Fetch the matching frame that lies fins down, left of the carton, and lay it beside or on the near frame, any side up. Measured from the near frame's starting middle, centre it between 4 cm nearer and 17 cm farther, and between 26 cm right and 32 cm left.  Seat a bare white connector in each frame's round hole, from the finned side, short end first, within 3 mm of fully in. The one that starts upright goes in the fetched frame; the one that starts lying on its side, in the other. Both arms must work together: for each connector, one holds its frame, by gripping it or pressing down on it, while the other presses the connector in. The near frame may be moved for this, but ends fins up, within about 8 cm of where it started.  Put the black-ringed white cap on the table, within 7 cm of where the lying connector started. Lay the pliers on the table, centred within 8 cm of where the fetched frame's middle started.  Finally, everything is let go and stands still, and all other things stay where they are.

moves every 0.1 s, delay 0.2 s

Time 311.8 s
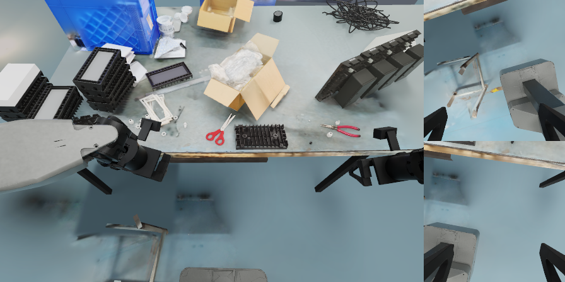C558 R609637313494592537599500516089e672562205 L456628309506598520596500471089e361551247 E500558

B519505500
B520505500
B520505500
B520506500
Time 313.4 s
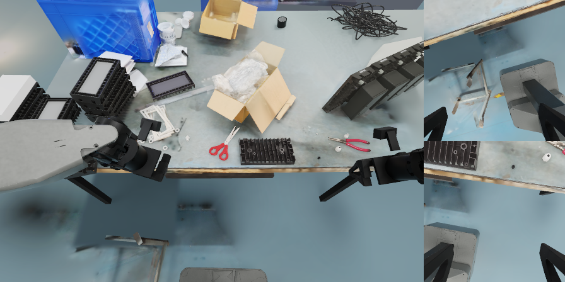C558 R609640313494592537599500516089e673565206 L457631311506598520596500471089e361554249 E500558

B519505500
B519505500
B519506500
B519506500
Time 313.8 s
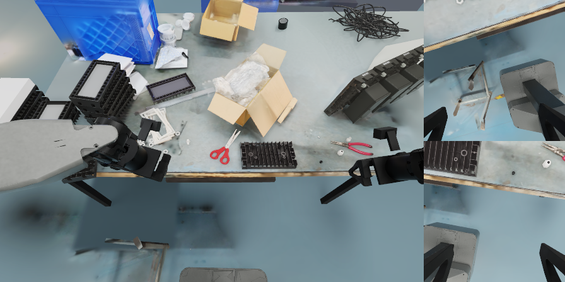C558 R609637314494592537599500517089e673562207 L457629311506598520596500471089e361551248 E500558

B519506500
B520505500
B520505500
B520505500
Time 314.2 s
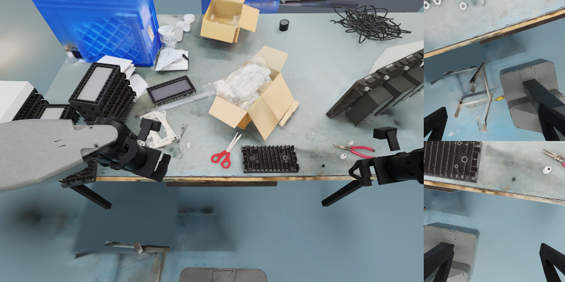C558 R611640315494592537599500516089e674565208 L458632313506598520596500470089e362554251 E500558

B519505500
B519506500
B519506500
B519506500
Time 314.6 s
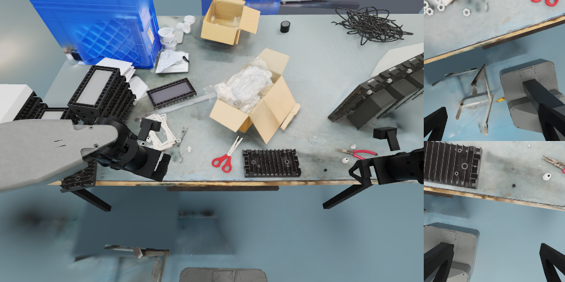C558 R608639314494592537599500516089e671564207 L455630311506598520596500471089e360553250 E500558

B519505500
B519505500
B519505500
B519505500
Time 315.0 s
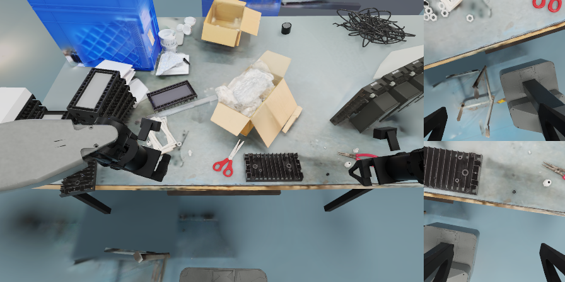C558 R610640316493592537599500517089e674565209 L457632311506598520596500472089e362554248 E500558

B520506500
B520506500
B520506500
B519505500
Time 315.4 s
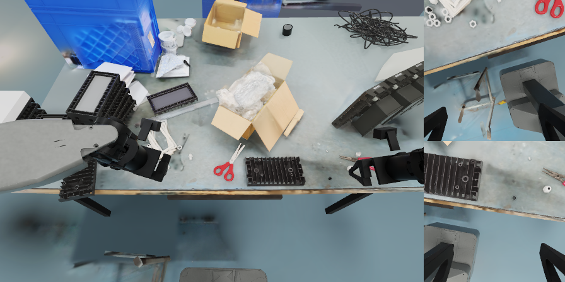C558 R609640313494592537599500516089e673565206 L457631311506598520596500470089e361554249 E500558

B519505500
B519505500
B519505500
B519506500
